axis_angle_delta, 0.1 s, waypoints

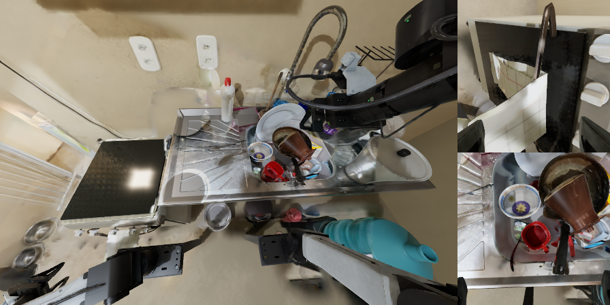R 277 -274 318, 46 1 -89, 0 -100 -1, 98. L -35 675 -193, 65 -2 -76, 76 1 65, 69. Camera 62 -10 550, 52 -7 -85, -8 -100 3

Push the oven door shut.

right position: 0.0 0.0 0.0
left position: 0.1 -0.1 -0.2; rotation: -0.93 0.33 0.15 0.5; gripper: 7.0
